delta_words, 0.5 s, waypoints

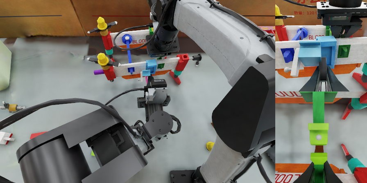R 78 410 353, -2 96 28, 99 -2 13, 10. L 45 415 242, -6 -1 100, 100 -2 6, 10. Camera 553, 0 90 43, 100 0 0

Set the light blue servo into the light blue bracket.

R right 0 close 10 L right 0 tipaway 0 close 10
